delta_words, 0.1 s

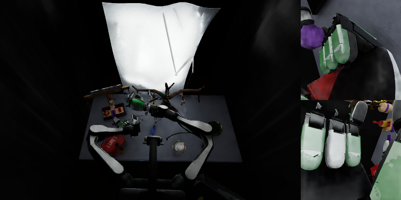R -120 976 683, -45 66 61, 89 40 21, 41, tips 39 105 68, 42 38 75, 23 75 5, 37 73 -8, 46 76 -27. L -265 1195 600, -91 -11 39, -9 99 6, 75, tips 16 -122 84, 19 -22 87, 17 -74 18, 35 -74 8, 51 -73 -3. Camera 1291, 0 83 56, 100 0 0

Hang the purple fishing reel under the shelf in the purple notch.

R left 19 down 1 away 3 tipaway 3 ccw 2 tipright 1 close 4t500501500i500499500 L left 2 down 2 away 7 tipaway 0 close 45t500500500
